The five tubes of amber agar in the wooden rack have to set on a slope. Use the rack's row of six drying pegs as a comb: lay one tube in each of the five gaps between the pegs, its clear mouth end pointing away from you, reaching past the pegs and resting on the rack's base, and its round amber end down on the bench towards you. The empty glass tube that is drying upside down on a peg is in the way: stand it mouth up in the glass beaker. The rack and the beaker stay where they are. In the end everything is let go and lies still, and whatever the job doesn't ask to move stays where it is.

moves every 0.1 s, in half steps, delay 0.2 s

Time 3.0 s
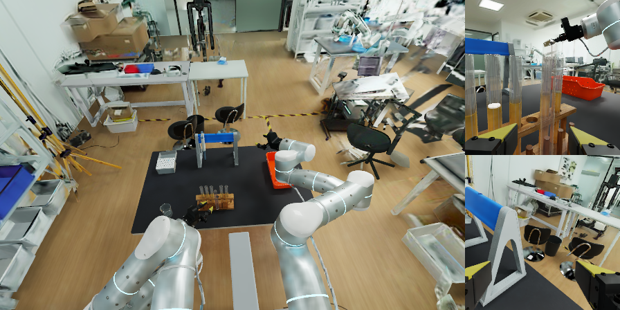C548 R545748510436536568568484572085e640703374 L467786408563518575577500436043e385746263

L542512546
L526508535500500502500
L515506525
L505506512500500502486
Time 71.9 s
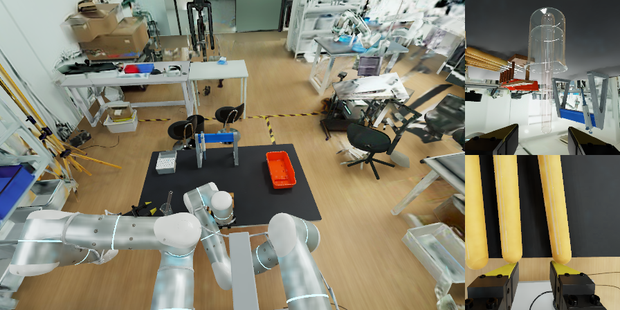C548 R488815383500600509600500507033e500780314 L386775400576514563436500577044e363657301

R470504460498498500512
R438504459498496500512
R409502471500494500519
R401502485500494500513
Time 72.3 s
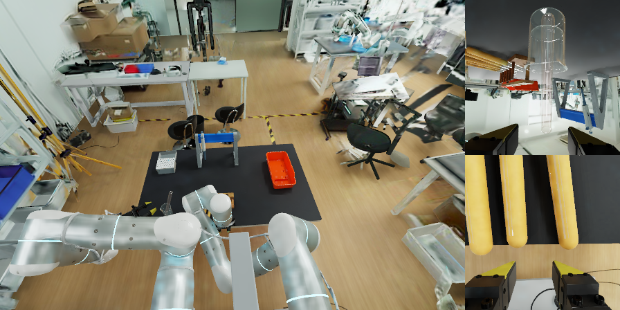C548 R483816378500600508600500506044e499779310 L386775400576514563436500577044e363657301

R424504498500496498511e472482506
R454504507500500498505e483490513
R479504511
R490498507
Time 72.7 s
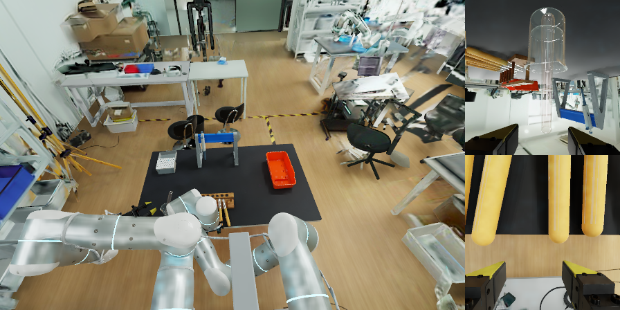C548 R469817376500600508600499507060e494775308 L386775400576514563436500577044e363657301

R496498504
R498498502
hold
hold
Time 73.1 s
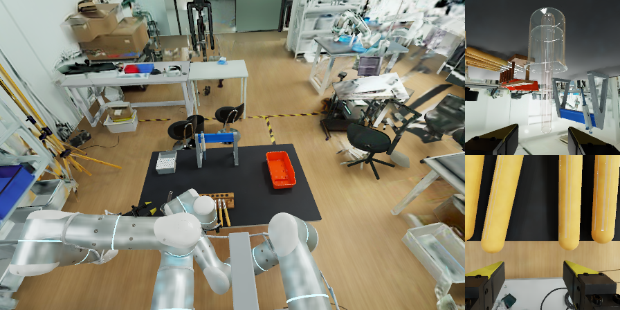C548 R468817377500600508600499507060e493774310 L386775400576514563436500577044e363657301

R496498504502498500505
R496498508502498500505
R497500512
R497500516
R497498514500500500496
R499498510
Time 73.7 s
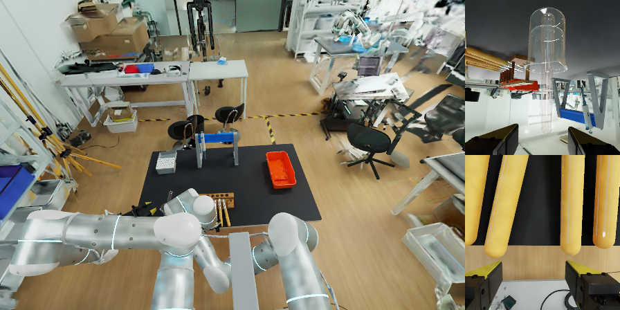C548 R467817379500600509600499508065e493774311 L386775400576514563436500577044e363657301

R502500508498500500493
R504500508498500500495
R504498508500502500493
R504498506500500500495
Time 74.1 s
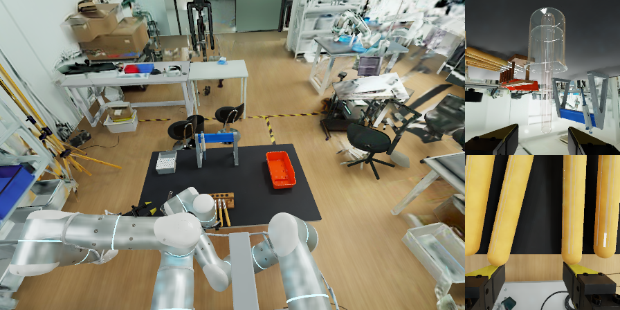C548 R467816380500600509600500508059e492774312 L386775400576514563436500577044e363657301

R502498502
hold
hold
hold
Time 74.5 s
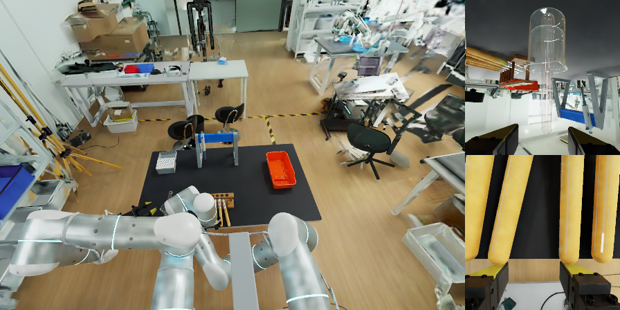C548 R467816381500600509600500508053e492774313 L386775400576514563436500577044e363657301

R500494492
R499488482
R499460484
R501432490502500502500
R504404508504502504500
R509390521504504504500
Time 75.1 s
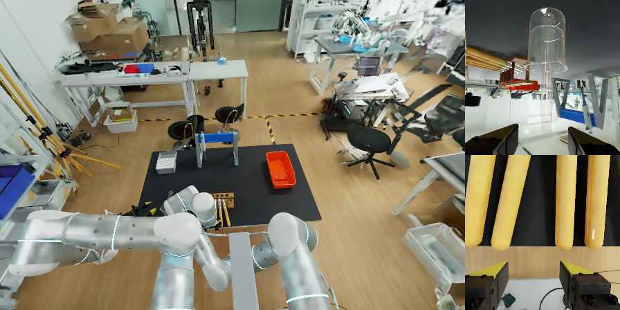C548 R468809378500600508600499508053e489772313 L386775400576514563436500577044e363657301

R511394525
R513402523
R513430513502500498500
R512450507500498498500
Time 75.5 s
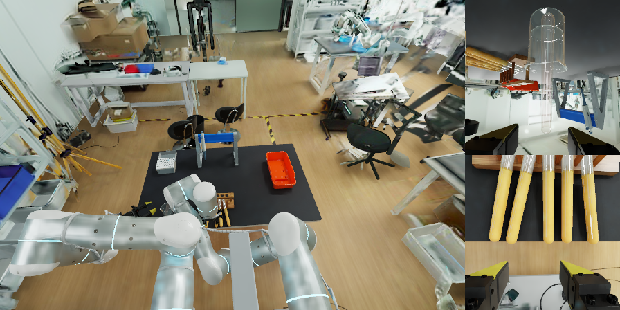C548 R470789381499600508600501507053e484768319 L386775400576514563436500577044e363657301

R506478500
R502492502
hold
hold
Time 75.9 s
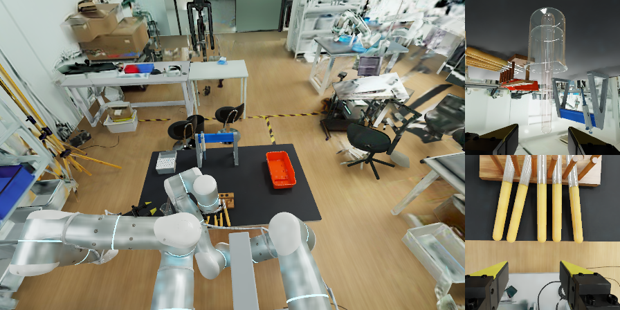C548 R471783381499600508600500508053e481765323 L386775400576514563436500577044e363657301

hold
hold
hold
hold
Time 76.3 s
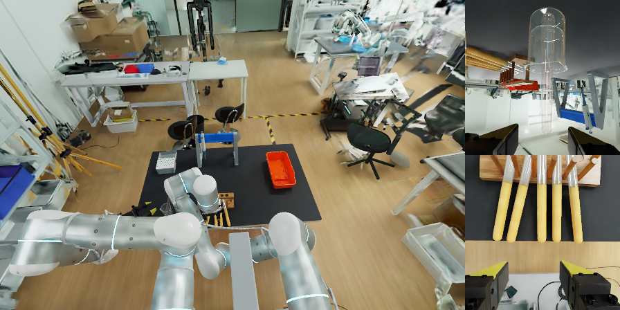C548 R471783381499600508600500508053e481765323 L386775400576514563436500577044e363657301

hold
hold
hold
hold
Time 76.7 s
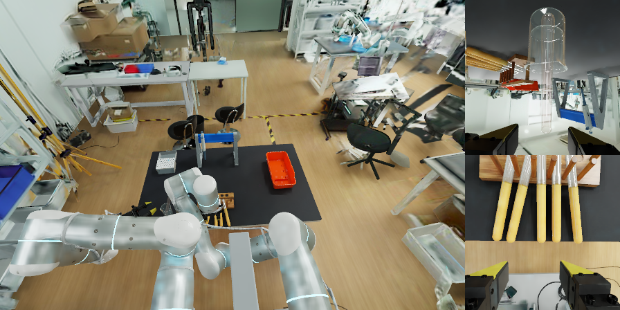C548 R471783381500600508600500508053e481765323 L386775400576514563436500577044e363657301

hold
hold
hold
hold
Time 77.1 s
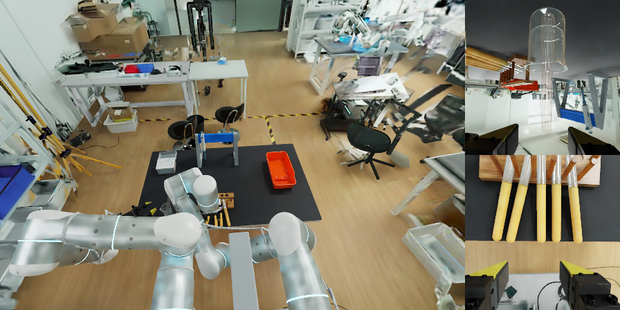C548 R472783381500600508600500508053e481765323 L386775400576514563436500577044e363657301

done
